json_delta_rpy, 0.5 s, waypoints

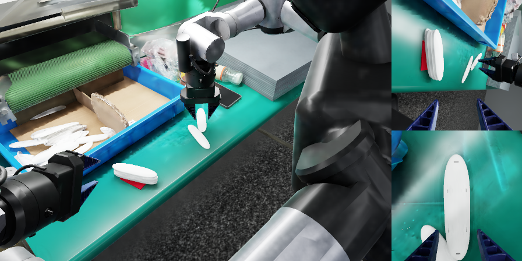R 380 -205 36, 7 -21 -98, -89 -45 3, 43. L 440 219 172, 17 -83 -53, 8 -53 84, 44. Camera 88 496 625, 31 -69 -65, -91 -41 0

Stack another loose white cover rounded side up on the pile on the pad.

{"right": {"position": {"x": 1.2, "y": -4.1, "z": -21.9}, "rotation": {"roll": -0.6, "pitch": 0.2, "yaw": 0.2}, "grip": 0.43}, "left": {"position": {"x": 0.1, "y": 0.0, "z": 0.0}, "rotation": {"roll": 0.0, "pitch": -0.1, "yaw": 0.0}}}
